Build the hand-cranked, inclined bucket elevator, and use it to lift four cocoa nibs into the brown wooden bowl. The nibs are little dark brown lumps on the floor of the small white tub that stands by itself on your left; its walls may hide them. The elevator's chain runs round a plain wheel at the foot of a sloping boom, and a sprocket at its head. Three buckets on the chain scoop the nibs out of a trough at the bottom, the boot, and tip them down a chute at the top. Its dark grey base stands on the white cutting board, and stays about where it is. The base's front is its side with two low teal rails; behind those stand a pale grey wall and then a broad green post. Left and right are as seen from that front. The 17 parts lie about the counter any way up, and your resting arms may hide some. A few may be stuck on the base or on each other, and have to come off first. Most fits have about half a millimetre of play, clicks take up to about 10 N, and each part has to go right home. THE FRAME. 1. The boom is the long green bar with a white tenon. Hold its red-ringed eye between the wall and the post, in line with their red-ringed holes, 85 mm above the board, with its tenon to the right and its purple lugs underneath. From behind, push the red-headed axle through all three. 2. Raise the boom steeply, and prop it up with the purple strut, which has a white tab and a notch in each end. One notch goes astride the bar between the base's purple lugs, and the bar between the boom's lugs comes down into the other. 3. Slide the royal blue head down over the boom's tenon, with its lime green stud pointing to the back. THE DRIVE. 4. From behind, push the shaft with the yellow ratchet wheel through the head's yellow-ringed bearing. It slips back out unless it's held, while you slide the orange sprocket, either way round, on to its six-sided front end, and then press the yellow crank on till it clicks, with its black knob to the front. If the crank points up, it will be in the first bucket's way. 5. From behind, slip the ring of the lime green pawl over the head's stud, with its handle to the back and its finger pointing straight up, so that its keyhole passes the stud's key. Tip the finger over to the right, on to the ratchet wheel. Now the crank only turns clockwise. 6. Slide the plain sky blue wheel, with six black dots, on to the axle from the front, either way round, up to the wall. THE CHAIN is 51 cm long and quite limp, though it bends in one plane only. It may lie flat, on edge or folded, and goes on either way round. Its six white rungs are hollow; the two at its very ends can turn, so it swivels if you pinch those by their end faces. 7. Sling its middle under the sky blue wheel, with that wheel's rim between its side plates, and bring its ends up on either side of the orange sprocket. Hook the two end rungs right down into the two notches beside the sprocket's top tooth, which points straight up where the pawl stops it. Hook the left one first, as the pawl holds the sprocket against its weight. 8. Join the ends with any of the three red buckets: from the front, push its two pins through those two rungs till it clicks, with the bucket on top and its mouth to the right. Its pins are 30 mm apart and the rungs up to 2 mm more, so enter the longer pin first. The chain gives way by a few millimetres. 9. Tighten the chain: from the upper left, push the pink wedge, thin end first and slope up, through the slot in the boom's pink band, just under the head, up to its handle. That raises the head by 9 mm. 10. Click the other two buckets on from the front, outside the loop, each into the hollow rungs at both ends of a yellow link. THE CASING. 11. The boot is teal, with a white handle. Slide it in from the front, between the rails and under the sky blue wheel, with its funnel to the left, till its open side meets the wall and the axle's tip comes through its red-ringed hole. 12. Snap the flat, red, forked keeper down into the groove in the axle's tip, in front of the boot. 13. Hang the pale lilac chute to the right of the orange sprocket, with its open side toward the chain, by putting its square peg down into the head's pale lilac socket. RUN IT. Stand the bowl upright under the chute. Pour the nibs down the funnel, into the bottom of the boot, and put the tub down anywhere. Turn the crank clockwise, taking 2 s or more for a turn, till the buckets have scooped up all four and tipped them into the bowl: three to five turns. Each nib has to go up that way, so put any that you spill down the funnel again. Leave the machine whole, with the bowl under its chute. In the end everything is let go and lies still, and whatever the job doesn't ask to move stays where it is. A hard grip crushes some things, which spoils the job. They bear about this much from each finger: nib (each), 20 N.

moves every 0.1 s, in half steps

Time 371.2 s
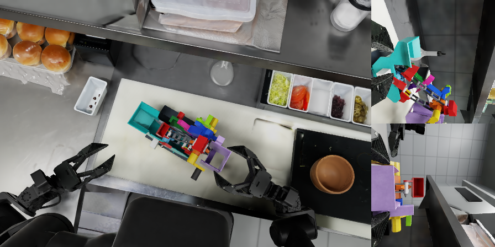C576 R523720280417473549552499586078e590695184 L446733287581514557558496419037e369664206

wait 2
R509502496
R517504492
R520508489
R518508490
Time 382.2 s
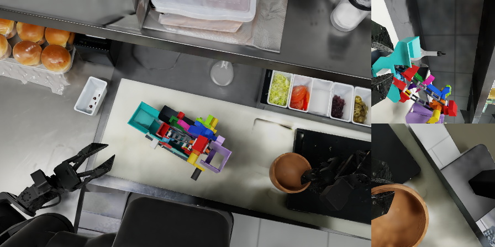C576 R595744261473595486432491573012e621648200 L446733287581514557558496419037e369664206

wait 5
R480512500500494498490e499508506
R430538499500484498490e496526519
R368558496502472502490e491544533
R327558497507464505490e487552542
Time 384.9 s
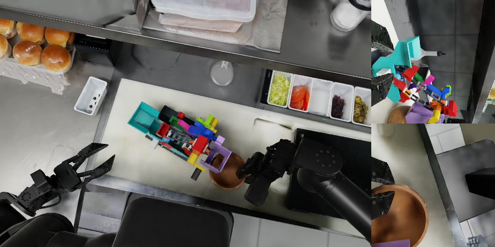C576 R549758266477596485416488552012e614666217 L446733287581514557558496419037e369664206

R482500510
R483500508
R485500507
R487500507
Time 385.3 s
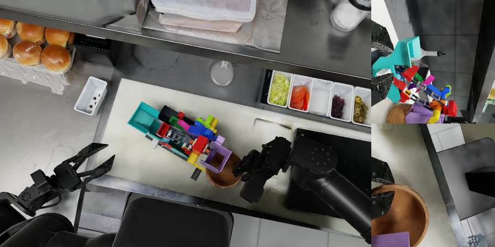C576 R546758268477596485416488552012e612668218 L446733287581514557558496419037e369664206

R489498507
R489500507
R491502504
R491502504
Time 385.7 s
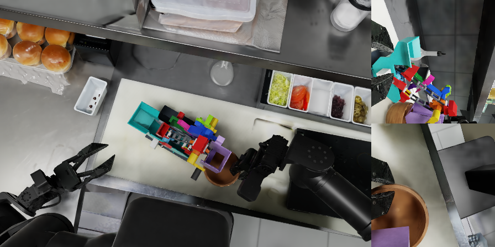C576 R544758269477596485416488552012e612669220 L446733287581514557558496419037e369664206

R491502504
R491502506
R491502506
R493502506
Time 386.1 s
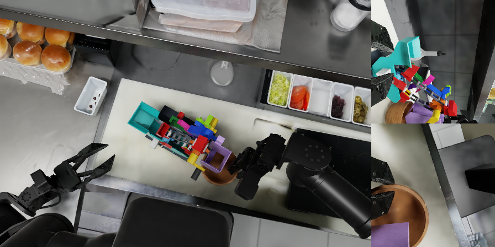C576 R542759270477596485416488552012e611670221 L446733287581514557558496419037e369664206

R491502506
R493504506
R491504504
R493504504
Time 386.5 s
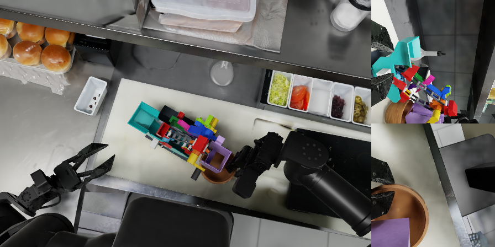C576 R541759271477596485416488552012e610670222 L446733287581514557558496419037e369664206

R496504501
R500504498
R500504498
R500504498
R500504498
hold
R500504498
R500504498
R502504498
R502504498
R502504498
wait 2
R500504498500500498514
R500504498500500498510
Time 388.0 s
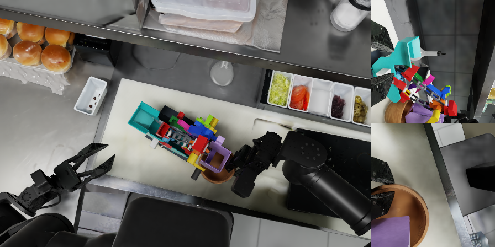C576 R540759271477596485416488552016e610671223 L446733287581514557558496419037e369664206

R500502498500498498508
hold
hold
hold
hold
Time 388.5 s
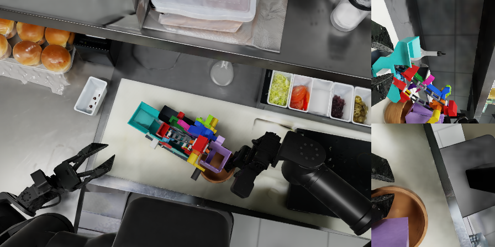C576 R540759271478596485415489552021e610671223 L446733287581514557558496419037e369664206

R502490502 L500500500500500500540
R505482503 L500500500500500500540
R505480505 L500500500500500500540
R505482505 L500500500500500500524
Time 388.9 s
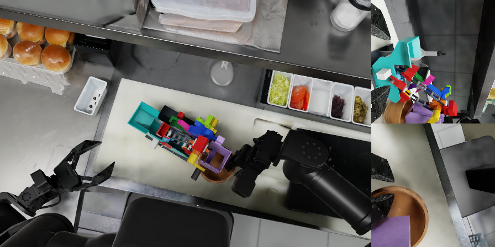C576 R541757272478596484415489552021e610670223 L446733287581514557558496419079e369664206

R505482503 L500500500500500500513
R505484503 L500500500500500500505
R505488503
R505488503
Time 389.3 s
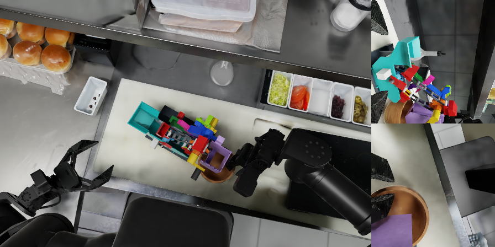C576 R542754272478596484415489552021e611669223 L446733287581514557558496419088e369664206

R504488501
R505488503
R502490502
R503490503
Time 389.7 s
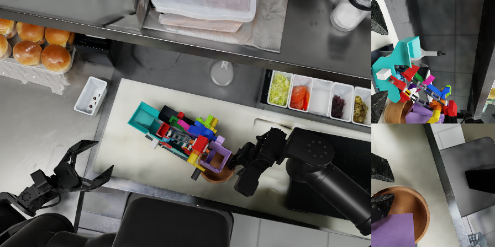C576 R542752272478596484415489551021e611668222 L446733287581514557558496419088e369664206

R502490502
R505490503
R504490501
R505488503
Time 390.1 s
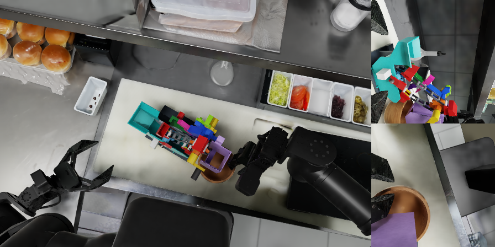C576 R542750273478596484415489552021e612667222 L446733287581514557558496419088e369664206

R502488502
R503488503
R502490502
R502494502
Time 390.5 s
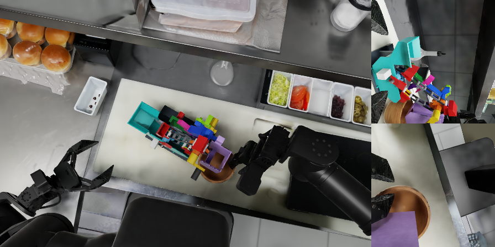C576 R543749273478596485415489551021e612667222 L446733287581514557558496419088e369664206

hold
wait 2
R503492503503504503500e506494490
R506472509507510513500e516484470
R514448515515518519500e526470443
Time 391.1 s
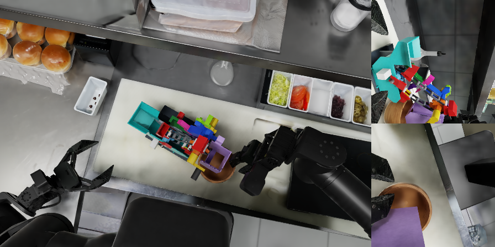C576 R543744275471595490418481555021e614664218 L446733287581514557558496419088e369664206

R525422521522520524500e534452423
R531402520526520523500e534434415
R536392517527518519500e530418415
R528392508526510515500e522410423
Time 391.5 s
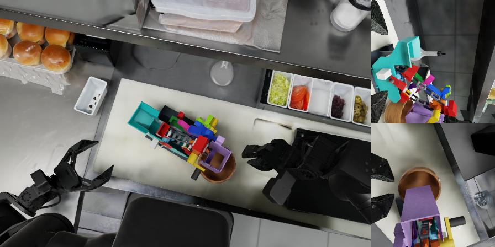C576 R547723280456589512431458559021e620651203 L446733287581514557558496419088e369664206

R518404500523504509500e513410440
R507424496518500506500e507424456
R503452495511500502500e502452473
R504478499e499480488
